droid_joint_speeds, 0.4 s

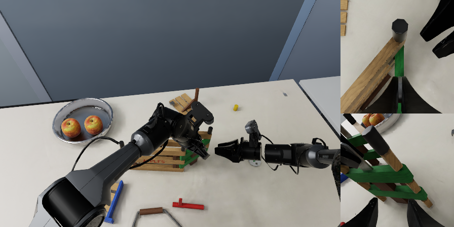R joints -13 111 -48 82 62 -108, 373 -195 106, 38 85 -37, 65 -53 -55, 30. L joints -38 129 -113 -12 51 20, 383 -115 146, 27 -45 -85, -87 -50 -1, 3. Camera 0 7 746, 65 -7 -76, -10 -99 0

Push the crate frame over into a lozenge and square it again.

[0.00, 0.00, 0.00, 0.00, 0.00, 0.00, 0.69, 0.01, 0.00, -0.01, -0.01, 0.00, 0.02, 1.00]
